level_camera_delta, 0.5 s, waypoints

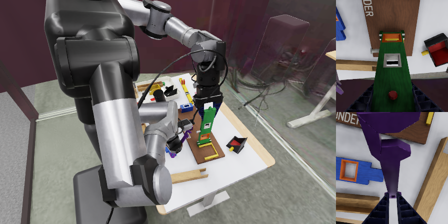R 25 725 463, 24 96 17, 54 1 -84, 13. L 171 620 564, 8 96 -26, 96 0 29, 52. Camera 821, 0 72 69, 100 0 0

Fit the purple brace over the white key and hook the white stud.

R535531634506529463487 L500500500500500500460
